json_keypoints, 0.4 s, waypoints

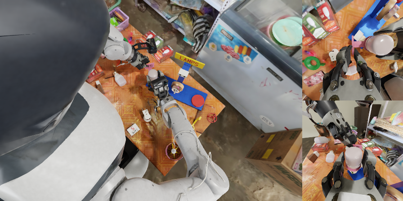R 392 68 164, 35 94 1, 94 -35 0, 56. L 406 136 155, 43 -28 -86, -51 -86 2, 5. Camera 128 -177 925, 20 19 -96, 71 -71 1
{"right": {"points": [351.0, -44.7, 163.7, 356.9, 81.0, 164.4, 428.1, 54.7, 164.5]}, "left": {"points": [354.5, 169.1, 257.6, 400.1, 125.3, 154.9, 412.6, 146.4, 154.4]}}

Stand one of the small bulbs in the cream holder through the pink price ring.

{"right": {"points": [350.6, -45.0, 162.7, 350.1, 83.1, 162.7, 434.1, 52.2, 162.7]}, "left": {"points": [354.4, 169.0, 257.5, 396.3, 119.1, 154.9, 416.0, 152.3, 154.1]}}
